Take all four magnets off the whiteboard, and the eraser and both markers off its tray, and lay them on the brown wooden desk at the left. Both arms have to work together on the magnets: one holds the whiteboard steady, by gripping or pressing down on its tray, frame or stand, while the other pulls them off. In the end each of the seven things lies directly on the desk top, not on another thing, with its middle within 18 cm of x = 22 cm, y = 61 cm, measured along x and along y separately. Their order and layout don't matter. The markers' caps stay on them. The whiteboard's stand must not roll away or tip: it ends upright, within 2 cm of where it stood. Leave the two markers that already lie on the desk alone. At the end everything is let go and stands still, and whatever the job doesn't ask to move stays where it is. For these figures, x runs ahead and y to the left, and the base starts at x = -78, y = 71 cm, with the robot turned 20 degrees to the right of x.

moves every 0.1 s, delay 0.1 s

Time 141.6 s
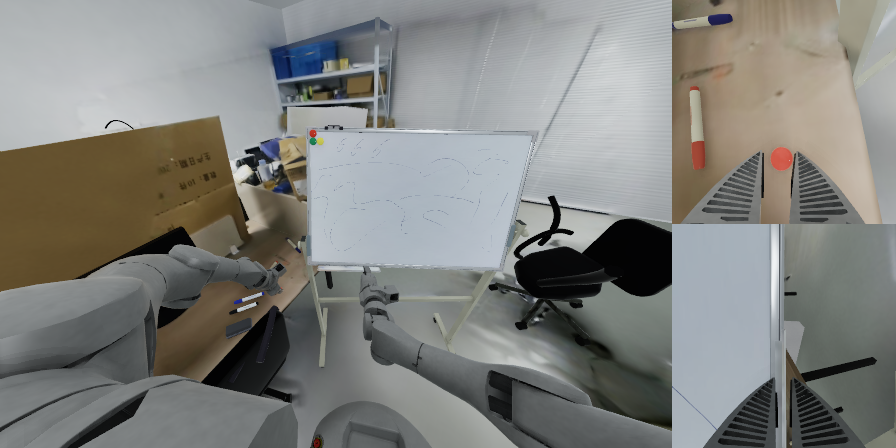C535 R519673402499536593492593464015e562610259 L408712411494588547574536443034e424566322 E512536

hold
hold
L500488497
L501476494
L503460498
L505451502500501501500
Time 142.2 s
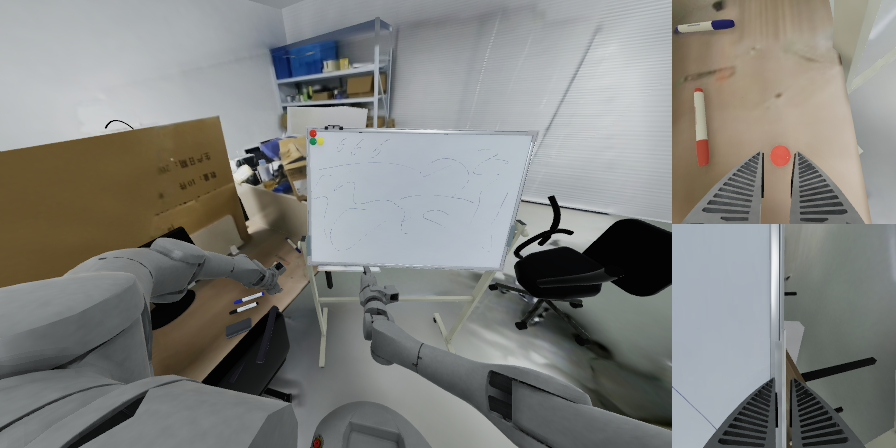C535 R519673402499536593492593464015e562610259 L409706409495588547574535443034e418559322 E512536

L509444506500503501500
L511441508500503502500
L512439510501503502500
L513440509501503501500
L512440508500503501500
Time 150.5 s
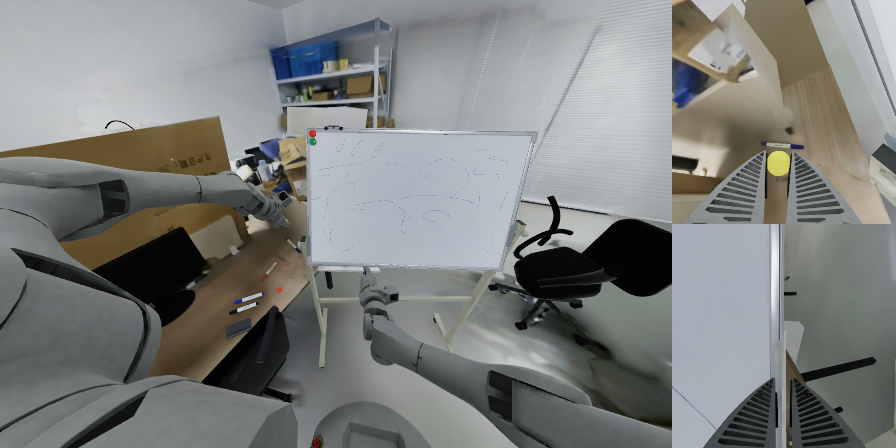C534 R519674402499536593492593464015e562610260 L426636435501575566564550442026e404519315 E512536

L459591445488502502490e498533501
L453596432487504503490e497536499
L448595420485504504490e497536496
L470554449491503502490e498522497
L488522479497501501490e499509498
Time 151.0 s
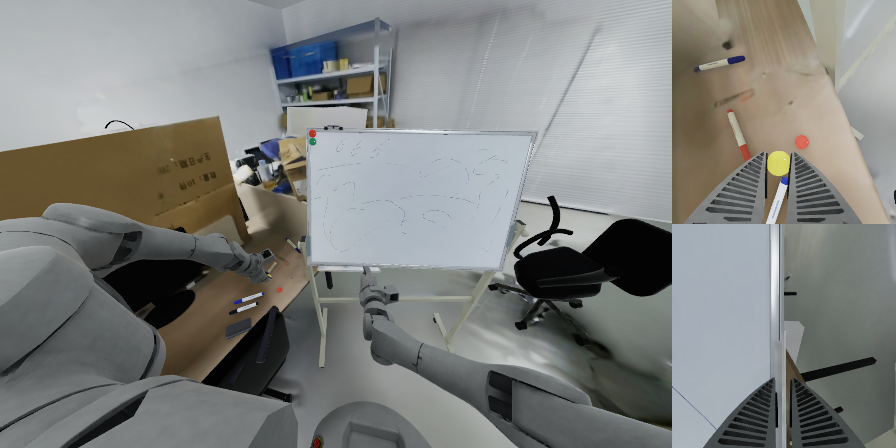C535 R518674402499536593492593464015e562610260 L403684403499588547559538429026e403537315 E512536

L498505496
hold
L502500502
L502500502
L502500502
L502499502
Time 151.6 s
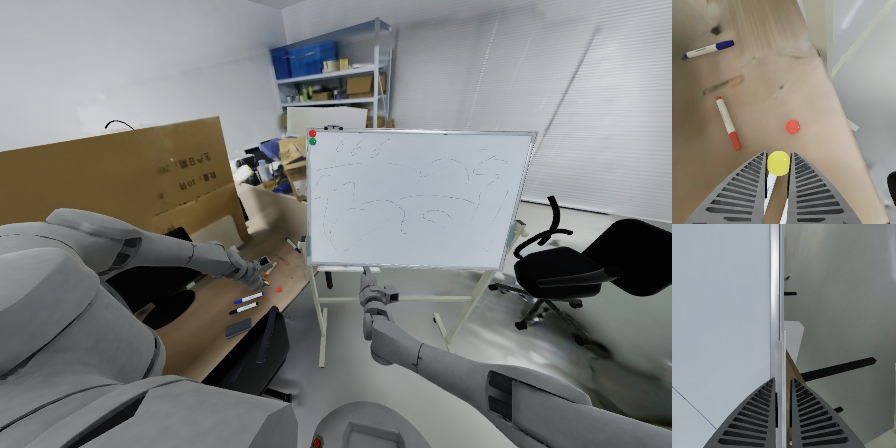C535 R518674402499536593492593464015e562610260 L401687400499589545558537428026e403539315 E512536

hold
hold
L504504502499499499490
L508509503
L510512502498497499490
L510513501498496499490
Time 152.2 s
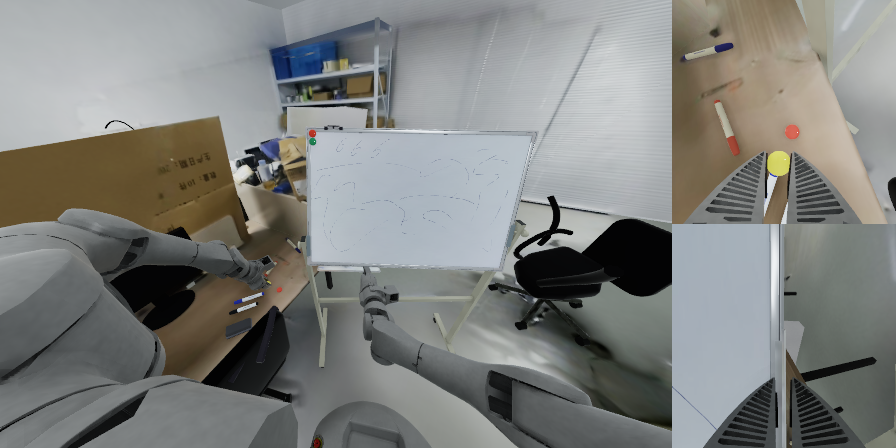C535 R518674402499536593492593464015e562610260 L403689402499589545559537428026e405540317 E512536

L508513501498496499490
L505512498497497500490
L506512499497497500490
L508513500498497499490
L508514499498497499490
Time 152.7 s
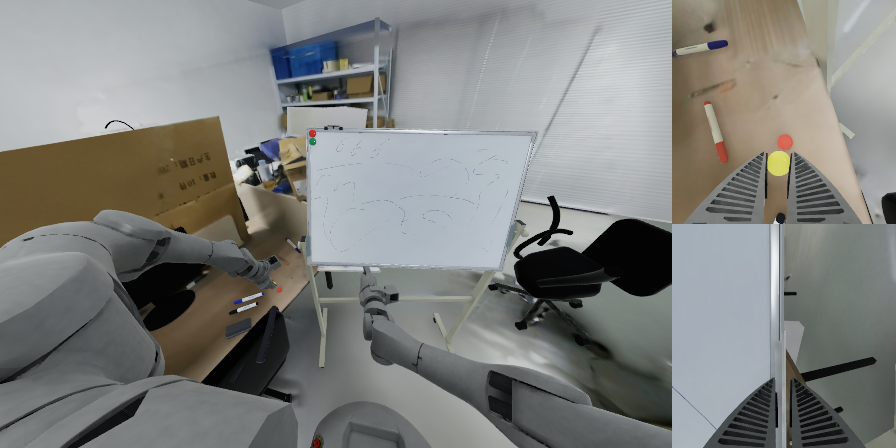C535 R518674402499536593492593464015e562610260 L409694404499590543564534431026e411545321 E512536

L508514499497497499490
L509513500497496499490
L507512499498497500490
L506512498498497500490
L506512499498497500490
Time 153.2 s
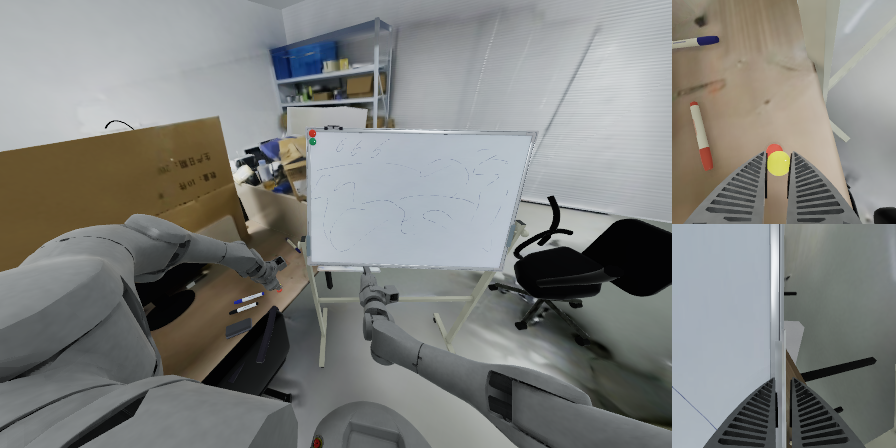C535 R518674402499536593492593464015e562610260 L413699405498591540567531433026e417549324 E512536

L506512499497497499490
L507512498497497499490
L505511498498497500490
L505510498498497500490
L504508498498498500490
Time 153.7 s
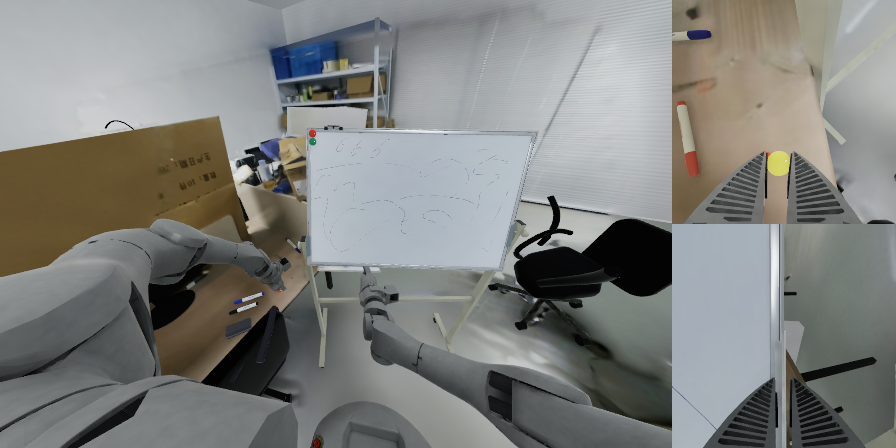C535 R518674402499536593492593464015e562610260 L416704406497592539570529435026e422553326 E512536

L504508498498498499490
L502508497
L501508497
L501507498
L502506499
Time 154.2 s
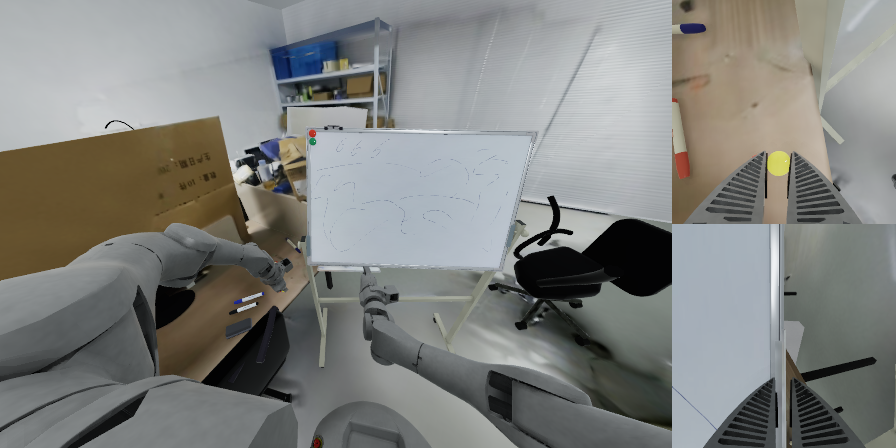C535 R518674402499536593492593464015e562610260 L417707407497593537571528436026e426557326 E512536

L502506499
L503506499
L502506499
L502506499
L502506499499498499490
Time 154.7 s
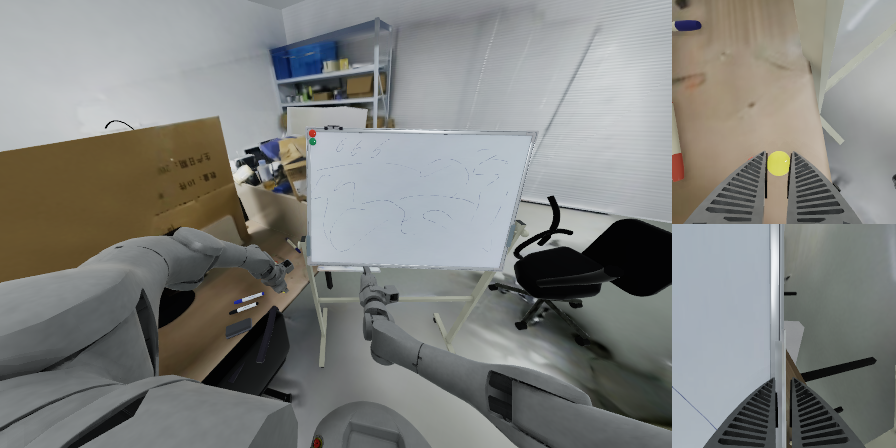C535 R518674402499536593492593464015e562610260 L418709407497593537571528436026e428560326 E512536

L503506499
L502507498
L501507498
L502505499
L502503499
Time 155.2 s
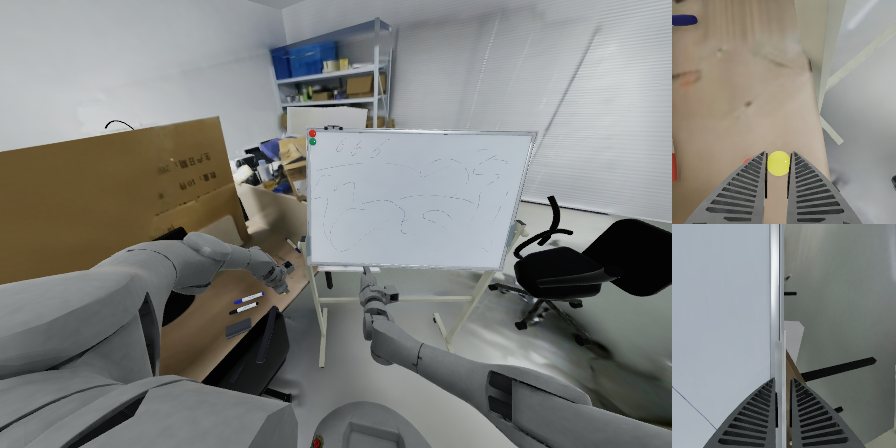C535 R518674402499536593492593464015e562610260 L418712407497593536572528436026e431563326 E512536

L502501499
L502501499
L502501499
hold
hold
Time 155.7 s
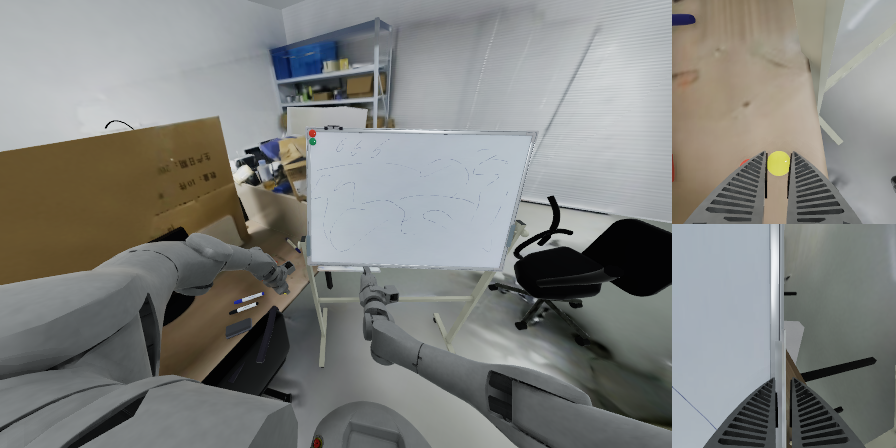C535 R518674402499536593492593464015e562610260 L419712407497593536572527436026e432563326 E512536

hold
L500500499500500500514
L500500500500500500510
L499500500500500500506
hold
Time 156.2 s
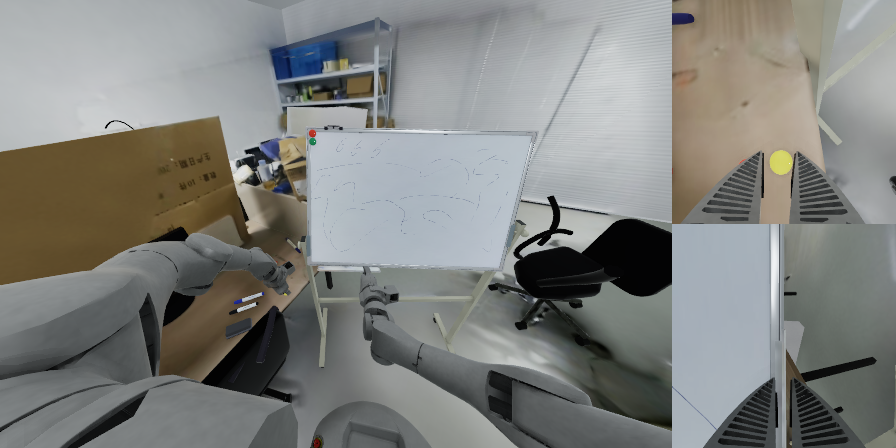C535 R518674402499536593492593464015e562610260 L419712407497593536572527437034e431563326 E512536

hold
hold
L500487498
L501475495
L502459498501500501500
L504450501502500502500
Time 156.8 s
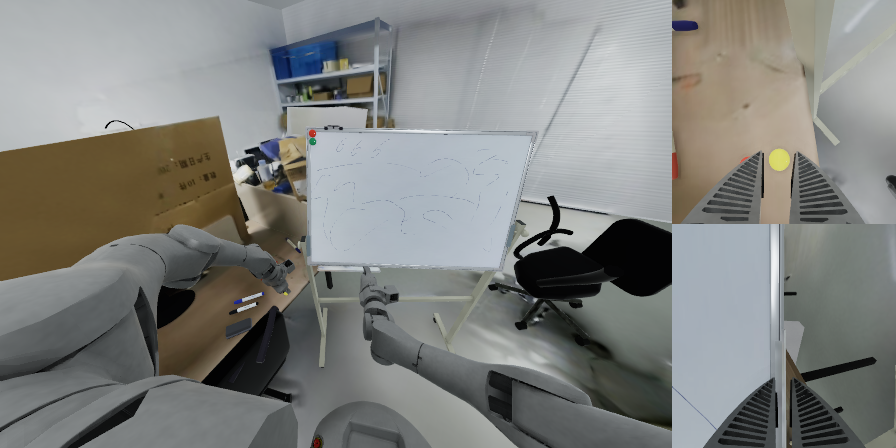C535 R518674402499536593492593464015e562610260 L420706405498593536572526436034e425555326 E512536

L508443505503501503500
L510440505503501503500
L511438505503501503500
L511439505503501502500
L512440504503501502500
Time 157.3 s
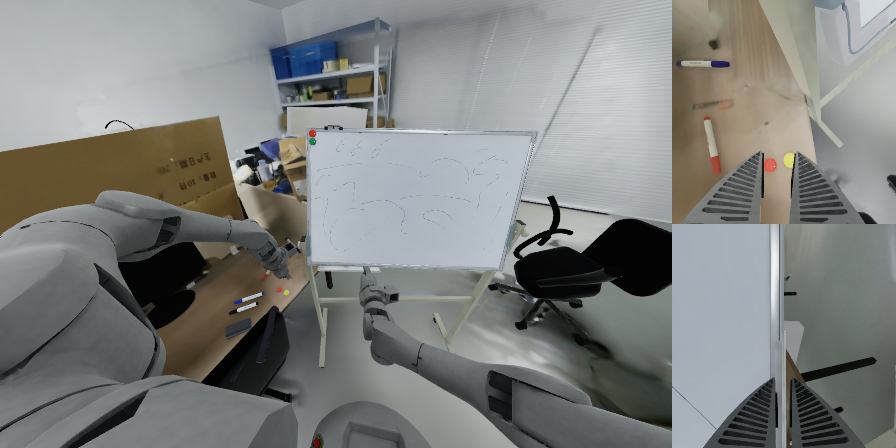C535 R518674402499536593492593464015e562610260 L426679406495591540570532437034e413534323 E512536

L511440503503501503500
L512440503503501503500
L514439505503501502500
L514440506504501502500
L513440507504501502500
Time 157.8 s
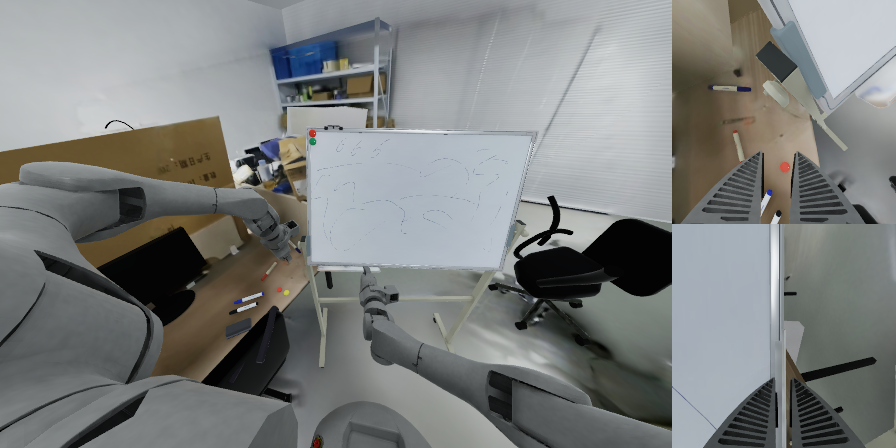C535 R518674402499536593492593464015e562610260 L434647407492589545568538437034e406518317 E512536

L514441508504502502500
L514440510505502502500
L515441511506501502500
L515442513507501501500
L517443515508502501500
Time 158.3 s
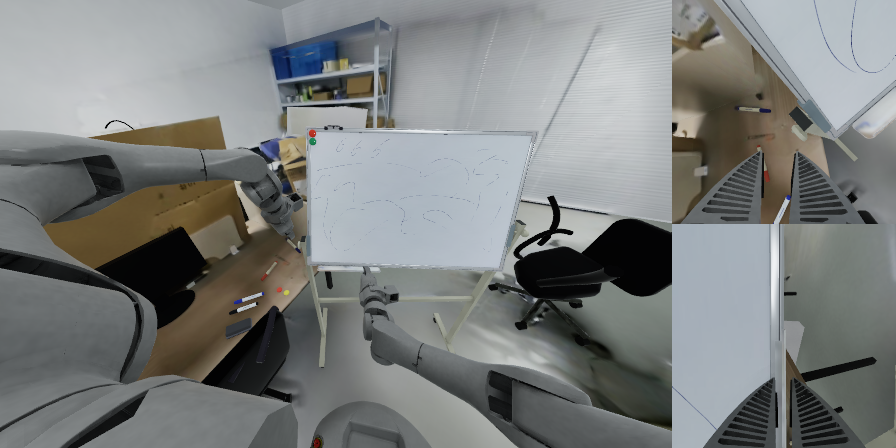C535 R518674402499536593492593464015e562610260 L441622411491585552566544439034e405508313 E512536

L517443515508502501500
L518444517508502501500
L518445519509502501500e510475496
L518446522510502501500e511476496
L520441526512502500500
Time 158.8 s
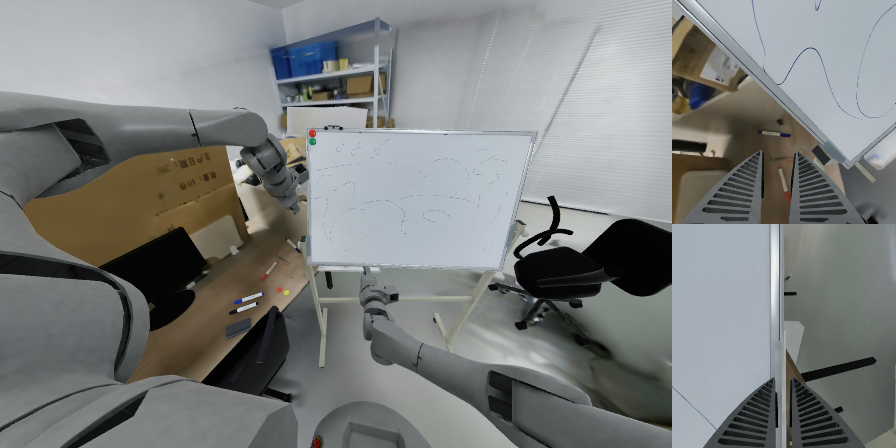C535 R518674402499536593492593464015e562610260 L450595419492577563564552444034e408499310 E512536

L520444527512502499500
L520448527511501499500
L519448529512501499500
L520449529513502499500
L519448531513502499500
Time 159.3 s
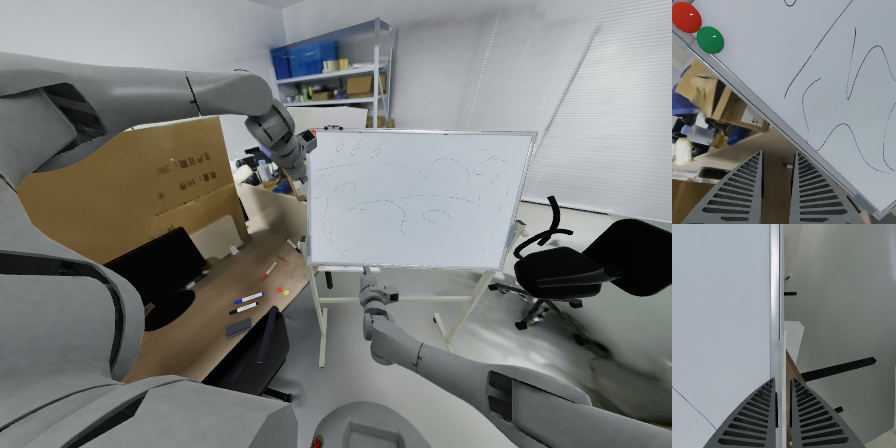C535 R518674402499536593492593464015e562610260 L461569432496563577564561454034e412492310 E512536

L520448531513502499500
L520448530513502499500
L520449529513502499500
L520449529513502499500
L521450529513502499500
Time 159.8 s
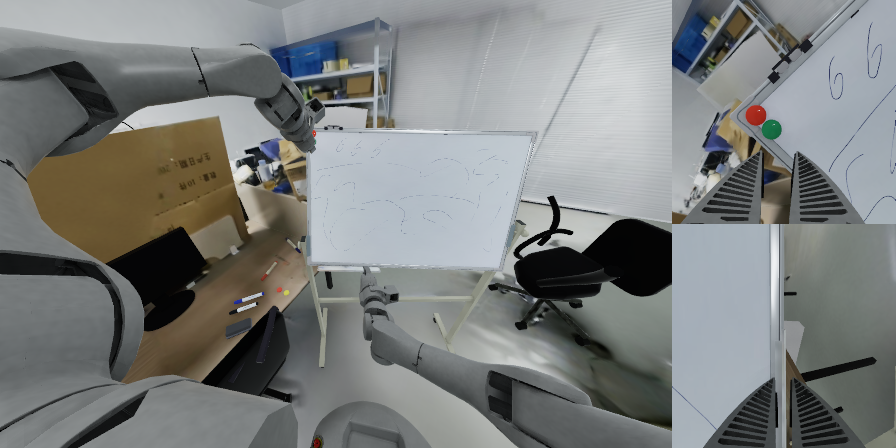C535 R518674402499536593492593464015e562610260 L470544447500545590564569466034e417489311 E512536

L513471517507501499500
L505491506
hold
hold
hold
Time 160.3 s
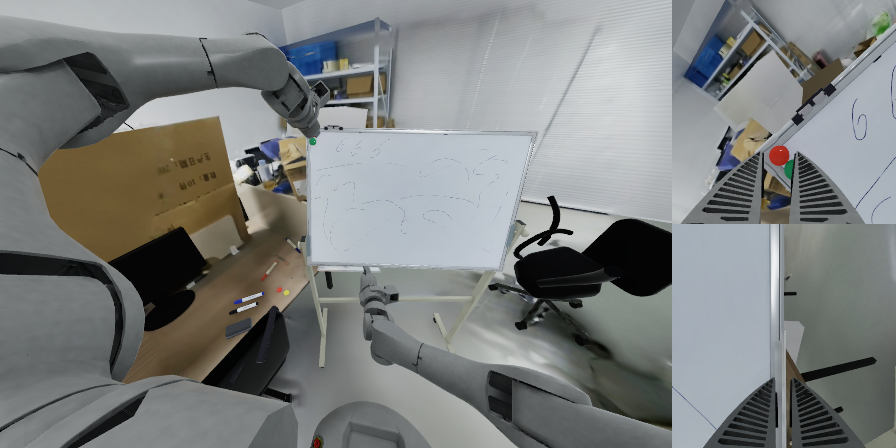C535 R518674402499536593492593464015e562610260 L475534452502537593565570471034e420488313 E512536

L499502506501499498500
L499505511501498495500
L498507514500497494500
L499507511499498495500
L500506510
L500507511
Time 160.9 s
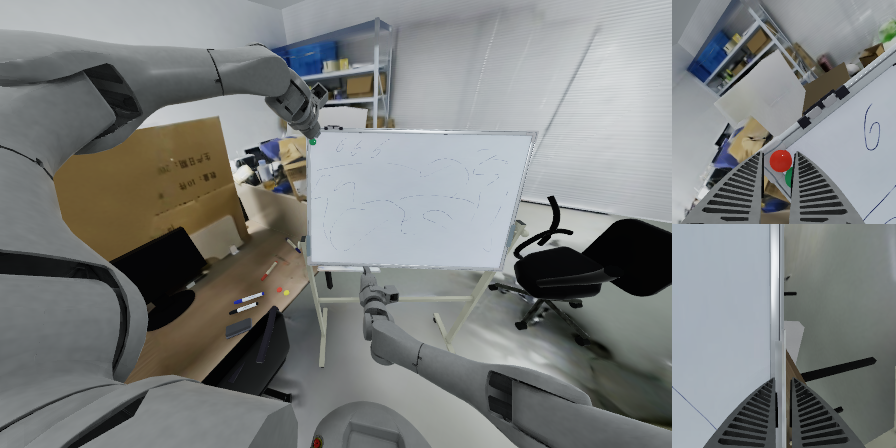C535 R518674402499536593492593464015e562610260 L474536457502536593571565473034e422490315 E512536

L500503508
L499502503
L499501501501499500492
L499501501501499500492
L500502500500500500484
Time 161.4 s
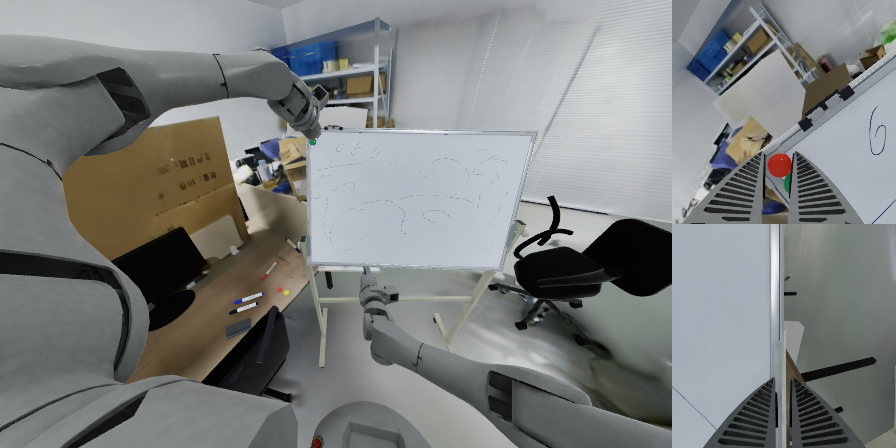C535 R518674402499536593492593464015e562610260 L474537460501536593571565474029e423490316 E512536

L499501500500500501484
L499500500500500501485
L499500500500500500492
L499501500500500500492
L499499497500500501492
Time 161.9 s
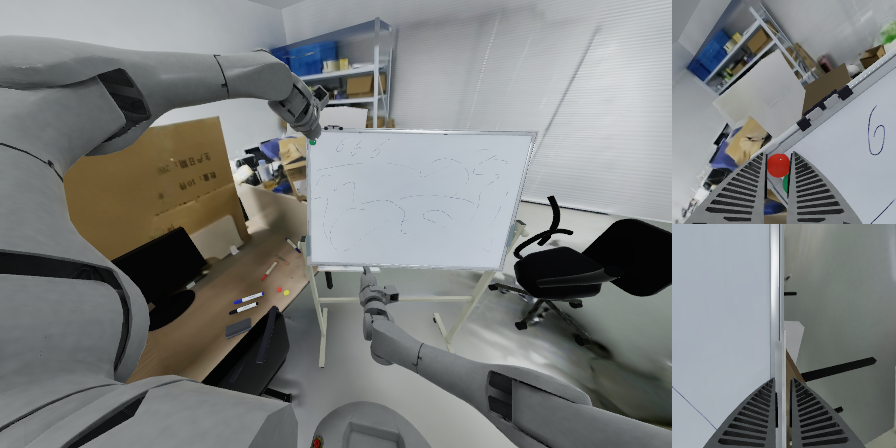C535 R518674402499536593492593464015e562610260 L475537460502536593571565474026e423490316 E512536

L499497493
L499490485
L499485479
L494476476
L488471474
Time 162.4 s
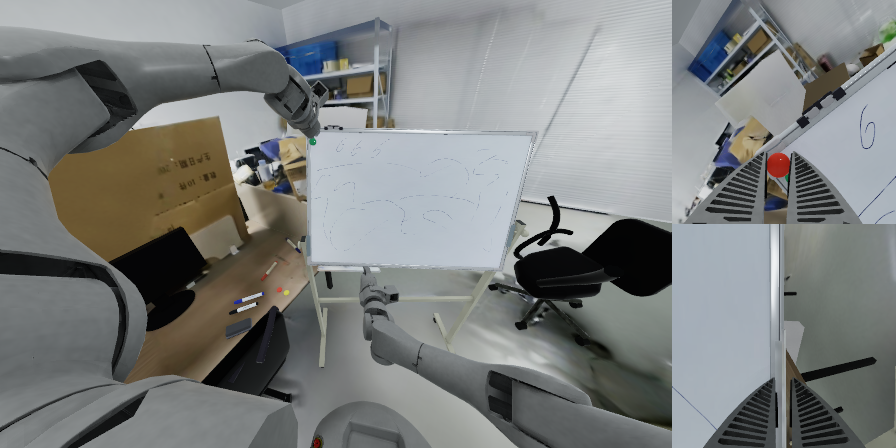C535 R518674402499536593492593464015e562610260 L474533452501536593570566473026e418488311 E512536

L479466473
L474464474
L473464473
L473464473
L484477483
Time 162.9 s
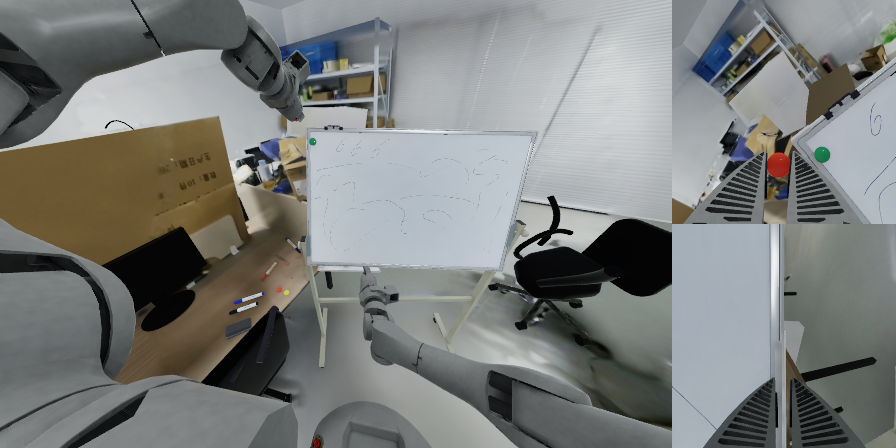C535 R518674402499536593492593464015e562610260 L463518441501536593570566474026e410485302 E512536

L494489494
L500498498
hold
hold
hold
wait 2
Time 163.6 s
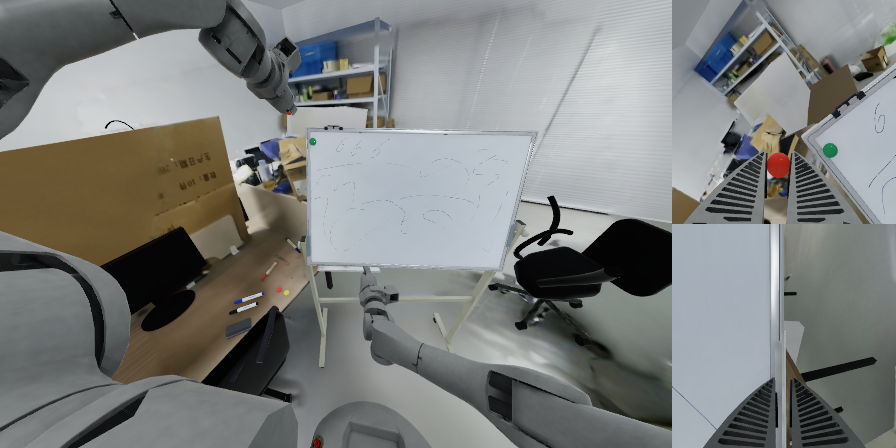C535 R519674402499536593492593464015e562610260 L460514438501536593571566474026e407485298 E512536

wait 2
L499507503499500499490e500502502
L496526511497499498490e501507508
L491553522493498496490e502514516
L483582530490498495490e503522523
L476607533489497495490e504530527
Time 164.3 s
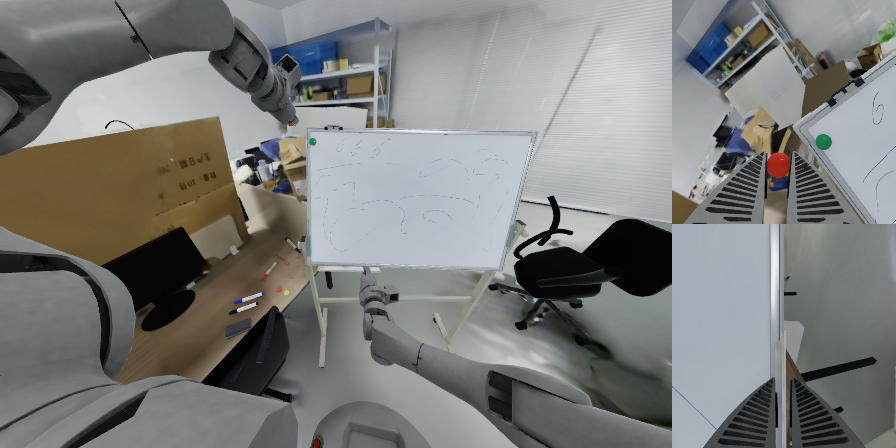C534 R519674402499536593492593464015e562610260 L457532445502544590574560469026e407490304 E512536

L468628530487496496490e504537530
L460645522486497497490e504544531
L452661508485497499490e503551528
L468601500491498500490e502533516
L465604489490499501490e501536514
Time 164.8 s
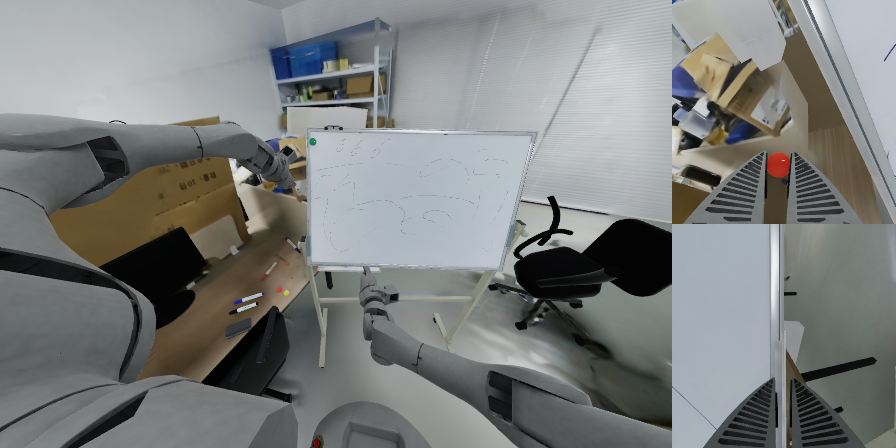C534 R519674402499536593492593464015e562610260 L440596453500562578578549461026e409509316 E512536

L451633478488501503490e501548514
L460606475490500503490e500536510
L460601465490501503490e499537506
L451619450488504504490e499547504
L458594454490503505490e499535502
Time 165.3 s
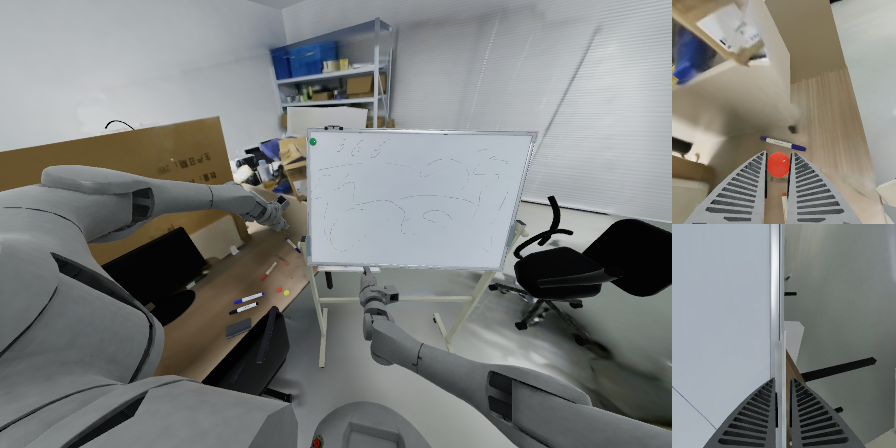C534 R519674402499536593492593464015e562610260 L422643442499573568576545452026e409525320 E512536

L463581450491504504490e498533499
L457591436489507505490e497540496
L447603414485507506490e496544493
L458580423487507505490e497536492
L469556440490506504490e497527493
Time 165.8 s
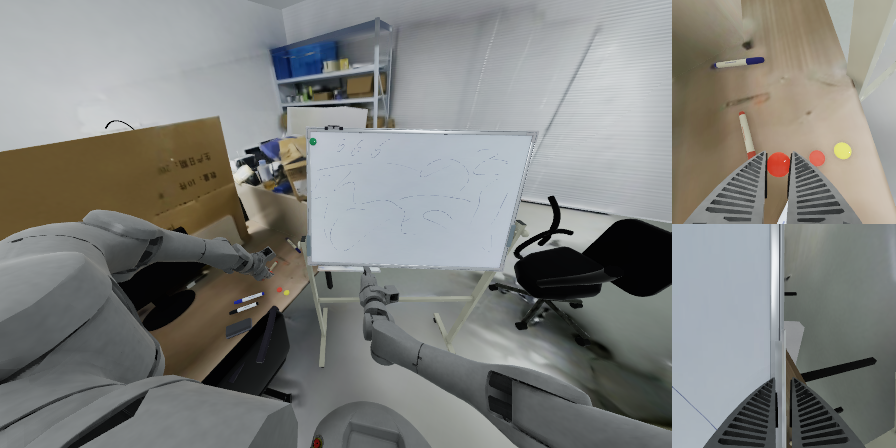C534 R519674402499536593492593464015e562610259 L401688411498586552567539437026e408543319 E512536

L481533462494504502490e498517495
L491515482498502501490e499508498
L497505495
hold
hold
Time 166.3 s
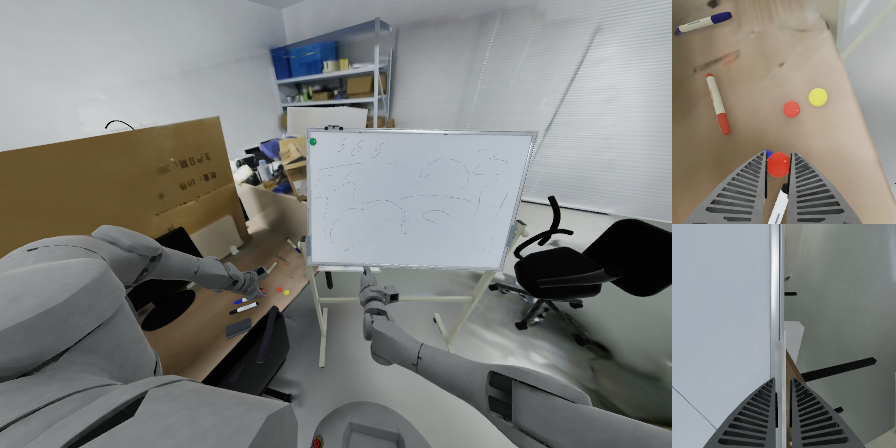C535 R519673402499536593492593464015e562610259 L395700398498589545563536432026e407550317 E512536

hold
L504505500498497499490
L506509501496494499490
L508510501496493499490
L506508499497495499490
L505507498497496499490
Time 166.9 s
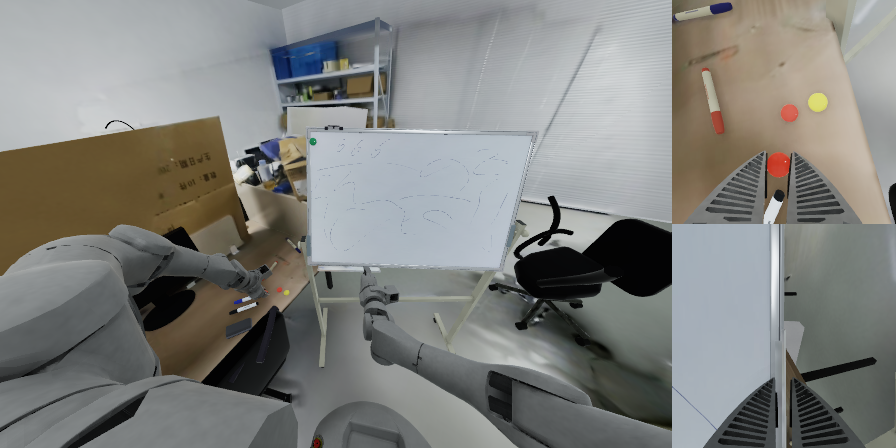C534 R519674402499536593492593464015e562610259 L397703399497591542569533435026e411551319 E512536

L505507499497495499490
L506508500497495499490
L505508499497496499490
L504507498497496499490
L503506498498497500490
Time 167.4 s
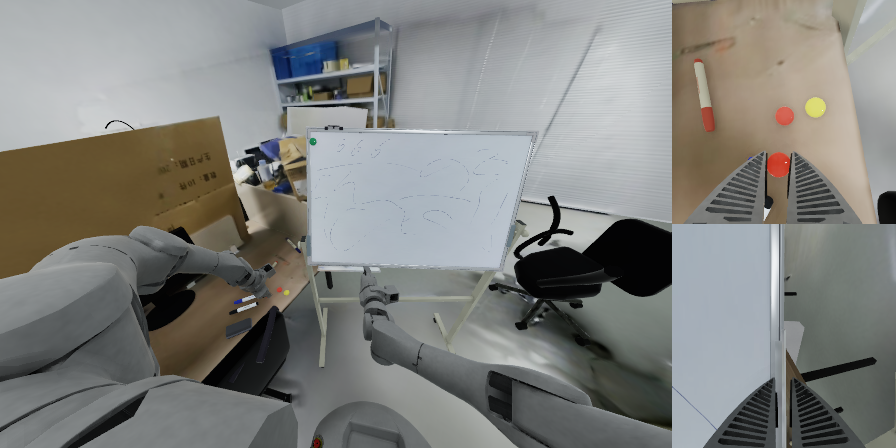C534 R519674402499536593492593464015e562610259 L399706399495592538574529439026e415554322 E512536

L502506499
L501506499499499500490
L501506499
L502506499
L502506499499499499490
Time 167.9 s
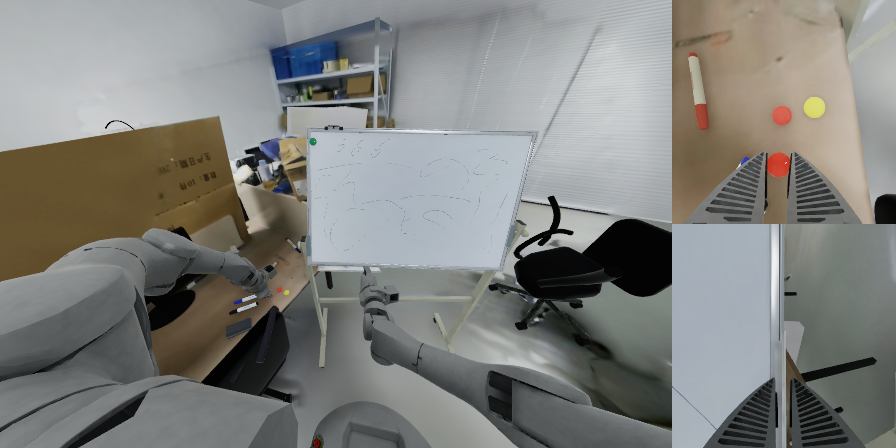C534 R519674402499536593492593464015e562610259 L400708399494593536575528441026e418557323 E512536

L502505500
L502505501
L503505501500499499490
L503506500
L503506500
